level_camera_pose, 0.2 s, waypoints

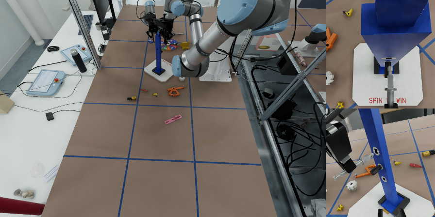R -59 804 1235, 17 52 -84, -97 22 -7, 26. L 22 760 1146, -11 98 -16, -76 1 65, 9. Camera 1006, 0 82 57, 100 0 0
R485701559517552416403522493026 L505690537489598484424501565009

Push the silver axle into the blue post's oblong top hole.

L504690535489598485424501565000
